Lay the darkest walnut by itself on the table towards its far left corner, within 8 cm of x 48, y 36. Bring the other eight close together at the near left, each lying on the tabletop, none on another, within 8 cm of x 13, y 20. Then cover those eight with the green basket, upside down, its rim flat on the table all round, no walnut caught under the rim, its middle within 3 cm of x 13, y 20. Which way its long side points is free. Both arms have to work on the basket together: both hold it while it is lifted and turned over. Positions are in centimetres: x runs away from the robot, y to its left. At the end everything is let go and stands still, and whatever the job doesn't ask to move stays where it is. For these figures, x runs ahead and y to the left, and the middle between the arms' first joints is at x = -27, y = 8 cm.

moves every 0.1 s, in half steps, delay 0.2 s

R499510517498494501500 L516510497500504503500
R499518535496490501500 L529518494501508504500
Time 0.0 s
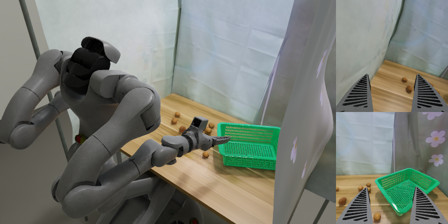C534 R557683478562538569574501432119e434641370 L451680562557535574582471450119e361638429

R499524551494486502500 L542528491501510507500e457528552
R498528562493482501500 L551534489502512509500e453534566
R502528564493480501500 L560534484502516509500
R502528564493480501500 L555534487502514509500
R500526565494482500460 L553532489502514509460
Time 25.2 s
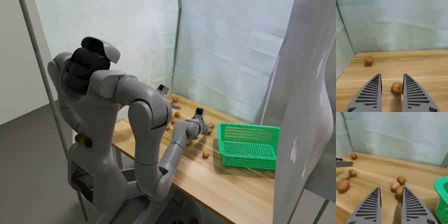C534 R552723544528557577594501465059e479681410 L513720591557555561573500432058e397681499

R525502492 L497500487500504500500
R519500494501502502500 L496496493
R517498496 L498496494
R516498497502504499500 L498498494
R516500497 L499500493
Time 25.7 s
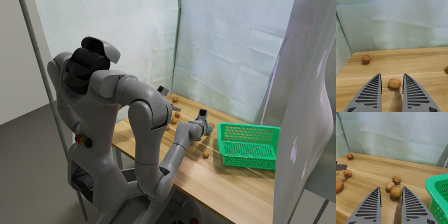C534 R556724543529556577593501464059e480681410 L513720588558556559571500430058e395681498

R516502494 L498498494501502502500
R518502493 L499496496
R510500497
R507498499
R506498498
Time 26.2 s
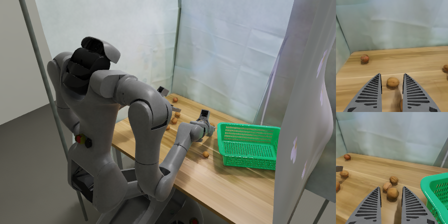C534 R559724542530556577593501463059e481681411 L513720586559555559570501429058e395681497

R506498498
R506498498
hold
hold
hold
hold
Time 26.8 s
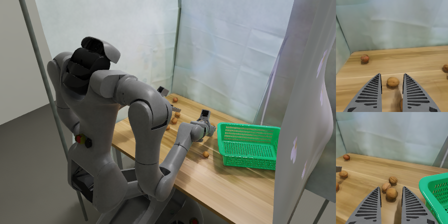C534 R559724542531556577593501463059e481681411 L513720586559556559570501429058e395681497

hold
R502518506 L505520503
R503534510 L511534507
R505536512 L512536508
R502522512 L509520508
R499516511 L509514508
R499516511 L511512509
R499516511 L511510509
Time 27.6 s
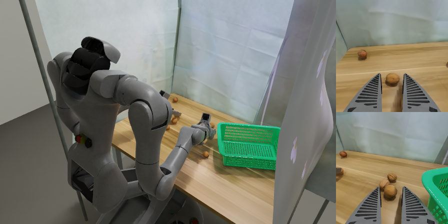C534 R561730544531556577593501462059e481681412 L514728587558556559570501429058e395681497

R498512510 L509508508
R496510508 L509506508
R498506507 L506502508
R498506507 L506500508
R498506510 L508502509
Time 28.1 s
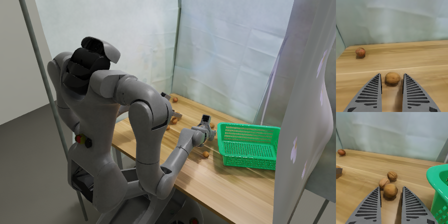C534 R561734545531556577593501462059e481681413 L515731588558556559570501429058e396681498

R498508510 L508502509
R498504507502498499462 L508498506500500497462
R497500505500498500462 L507496505500500497462
R495500504500500500481 L504496505502500499481
R497502503500500500484 L502496506502500499483
